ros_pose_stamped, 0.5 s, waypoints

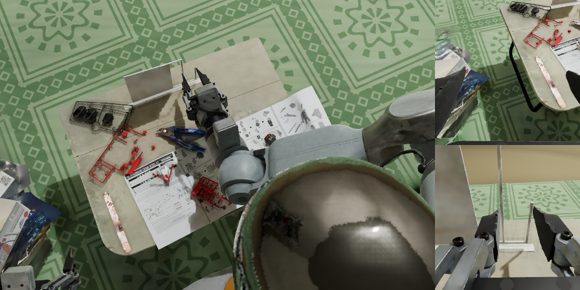R 593 -39 67, 96 5 -27, 5 -100 0, 32. L 291 333 176, 77 -22 -60, -25 -97 3, 92. Camera 55 85 1160, 31 -11 -94, -33 -94 0
right_pose: {position: {x: 0.5929, y: -0.0388, z: 0.0667}, orientation: {x: -0.795, y: -0.020, z: -0.606, w: 0.018}}
right_gripper: {position: 0.0317}
left_pose: {position: {x: 0.2906, y: 0.3335, z: 0.1761}, orientation: {x: 0.887, y: -0.107, z: 0.444, w: 0.071}}
left_gripper: {position: 0.0922}

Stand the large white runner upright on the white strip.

right_pose: {position: {x: 0.5929, y: -0.0388, z: 0.0607}, orientation: {x: -0.795, y: -0.022, z: -0.606, w: 0.018}}
right_gripper: {position: 0.0000}
